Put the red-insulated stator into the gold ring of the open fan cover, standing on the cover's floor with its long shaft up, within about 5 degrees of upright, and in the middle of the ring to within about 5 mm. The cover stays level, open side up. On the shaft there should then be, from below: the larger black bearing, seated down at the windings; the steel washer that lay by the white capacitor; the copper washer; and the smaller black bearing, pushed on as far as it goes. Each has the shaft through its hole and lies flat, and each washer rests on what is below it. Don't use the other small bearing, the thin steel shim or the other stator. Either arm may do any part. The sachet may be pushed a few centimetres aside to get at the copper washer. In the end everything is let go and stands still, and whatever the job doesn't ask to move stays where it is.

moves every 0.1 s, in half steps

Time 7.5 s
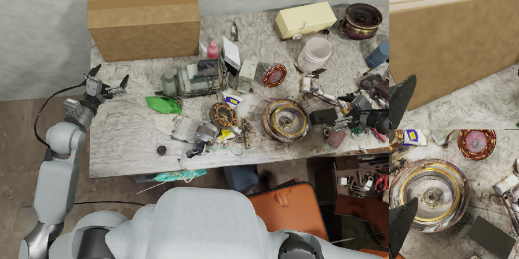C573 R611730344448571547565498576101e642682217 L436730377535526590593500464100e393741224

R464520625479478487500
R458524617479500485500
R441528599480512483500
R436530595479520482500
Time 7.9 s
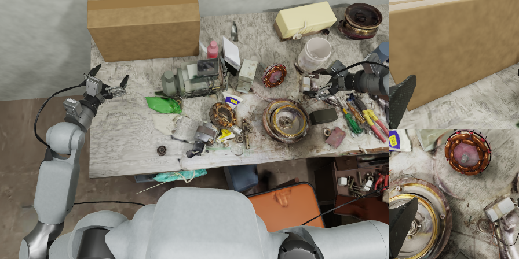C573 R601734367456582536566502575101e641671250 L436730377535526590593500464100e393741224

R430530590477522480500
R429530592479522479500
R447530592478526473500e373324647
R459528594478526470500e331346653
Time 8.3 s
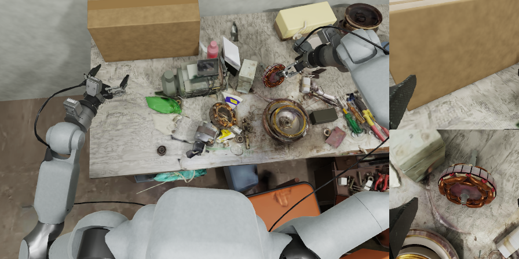C573 R583740386470591528577506563101e623649277 L436730377535526590593500464100e393741224

R471528589479524472500
R472524584484522476500
R486520562489516482500
R496514541492510485500e377494560
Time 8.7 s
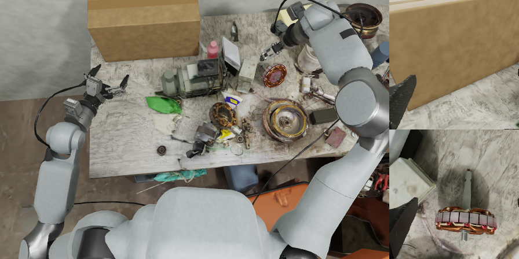C573 R574744400485597520585502553101e591637299 L436730377535526590593500464100e393741224

R510506522497506492500e435500529
R509502511
R511502502
R503502500
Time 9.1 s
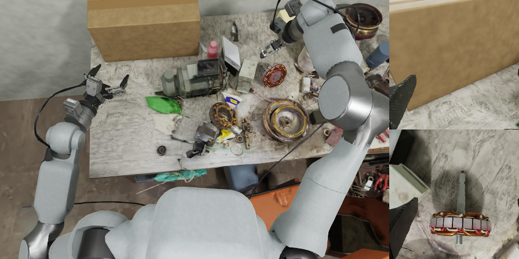C573 R575745402488597520586500552101e583637302 L436730377535526590593500464100e393741224

hold
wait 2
R504522501497500500460
R503540503492500501460
R502560504489500501460
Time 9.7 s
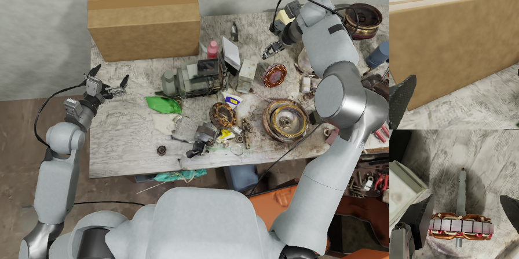C573 R576750402487598516586503552065e583642305 L436730377535526590593500464100e393741224

R501564508489498501460
R502566504489498501466
R502566504490500499478
R497562503493500499492
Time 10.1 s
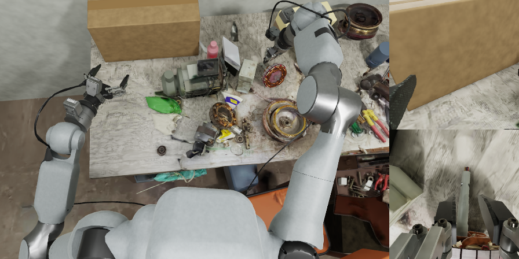C573 R575763402486599508585507552026e578654311 L436730377535526590593500464100e393741224

R499560502494500500500
R497546500
R499536502
R495526503
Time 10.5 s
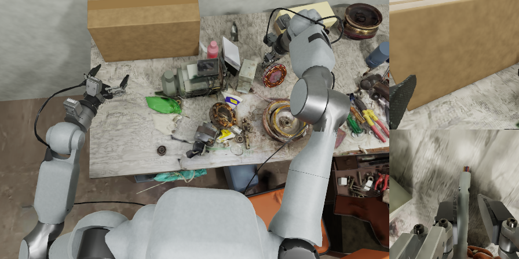C573 R576772402486599506585509552026e577662314 L436730377535526590593500464100e393741224

R493524502
R493514502
R495504503
R494500500
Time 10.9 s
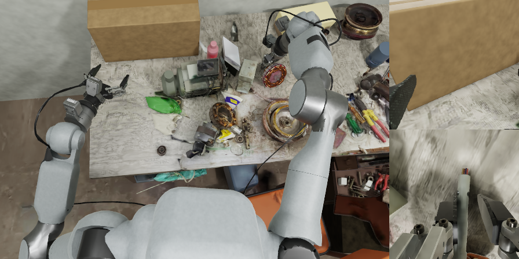C573 R576774402486599507585509552026e577664314 L436730377535526590593500464100e393741224

R493500499
R493502499
R494502498
R496500499
R496500499e490500502
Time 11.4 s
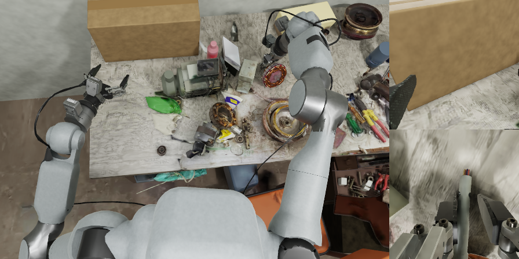C573 R575774402486599507585509552026e577663314 L436730377535526590593500464100e393741224

hold
R506502500
R506500500
R504500498
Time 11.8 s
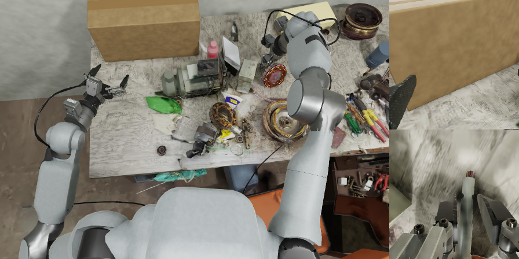C573 R575774402486599507585509552026e576663314 L436730377535526590593500464100e393741224

R503500500
hold
hold
hold
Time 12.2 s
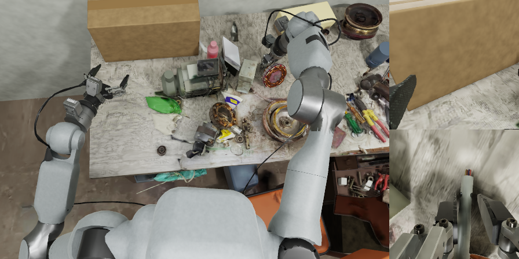C573 R575774402486599506585509552026e576663314 L436730377535526590593500464100e393741224

hold
R497500500498500499475
R497500500498500499475
R497498500501498498485
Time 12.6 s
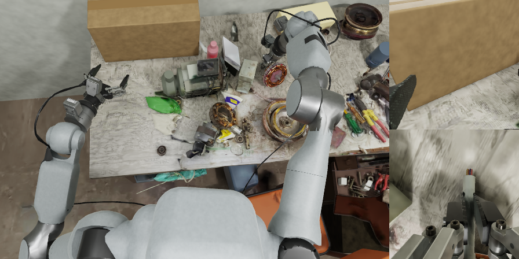C573 R575774402486599506585509552013e576664314 L436730377535526590593500464100e393741224

R502498501501500498488
R500498500500500500489
R500498500500500500489
R500482500
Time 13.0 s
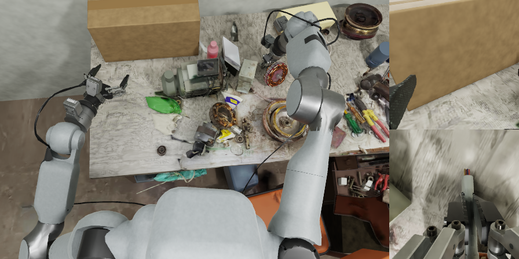C573 R575774402486599506585508552012e576662314 L436730377535526590593500464100e393741224

R500466500
R500438503
R500420506504500498490
R503416503507502495506
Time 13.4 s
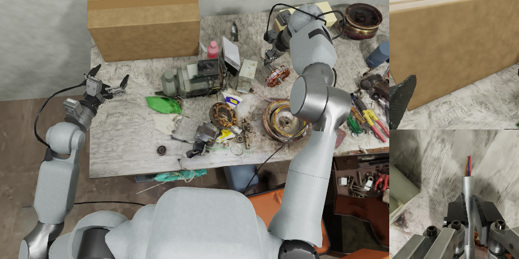C573 R576764401488599507585507552012e575655312 L436730377535526590593500464100e393741224

R504420493507502492500e484418476
R512438468502500489500
R519456448498498487500
R521476439492500491500
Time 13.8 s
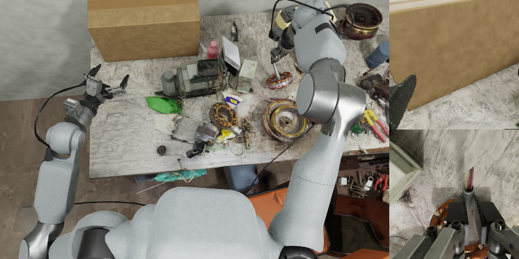C573 R580753395496600507586500551012e574640307 L436730377535526590593500464100e393741224

R520488440490500494500
R514496454493500496500
R509500465494500498500
R500504479496500499490
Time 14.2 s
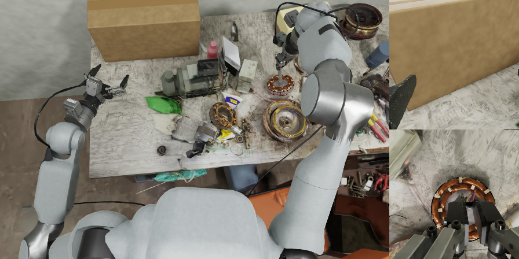C573 R583751388499600504586499551012e573635304 L436730377535526590593500464100e393741224

R496506489
R497506492
R495506493e482500503
R495490493510500506490e501468480
